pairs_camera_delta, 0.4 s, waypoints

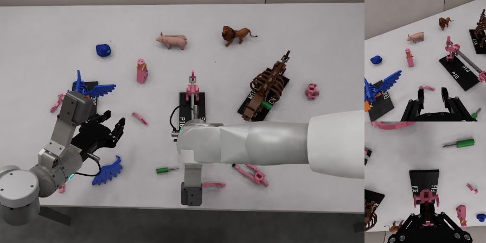R 26 35 790, 1 3 100, -100 0 1, 6. L -152 -4 730, 42 -50 76, 88 42 -21, 31. Camera 848, -1 -41 -91

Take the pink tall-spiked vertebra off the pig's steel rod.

R: position x=+0 y=+28 z=-13 grip=-6 | L: position x=+0 y=+0 z=+0 grip=+1
